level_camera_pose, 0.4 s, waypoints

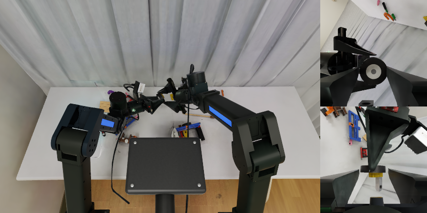R 11 651 443, -75 56 34, -41 -81 41, 57. L -2 659 438, 90 12 43, -41 58 70, 48. Camera 852, 0 85 52, 100 0 0
R503663361425556534459419541057 L499665360590512543459558570048

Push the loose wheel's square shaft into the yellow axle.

R509659358425556534458419541057 L499665359589515542457557570004
